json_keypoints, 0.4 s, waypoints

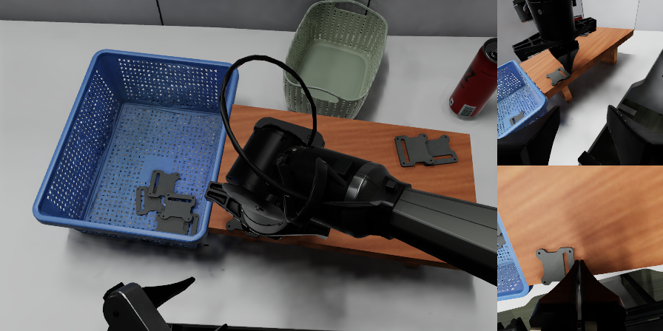R 225 -4 132, 19 -3 -98, -28 -96 -2, 0. L 107 70 149, 66 -61 -44, -74 -65 -19, 57. Camera -2 11 691, 48 2 -88, 5 -100 0
{"right": {"points": [202.8, 0.1, 249.9, 228.1, 6.0, 132.3, 222.5, -13.2, 131.9]}, "left": {"points": [28.8, 143.4, 201.4, 79.0, 44.7, 141.3, 135.9, 94.8, 156.0]}}

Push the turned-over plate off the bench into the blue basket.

{"right": {"points": [207.2, 29.1, 253.4, 237.2, 40.7, 137.4, 233.9, 20.6, 136.3]}, "left": {"points": [17.0, 141.8, 204.9, 85.6, 40.1, 175.5, 106.0, 97.6, 127.1]}}
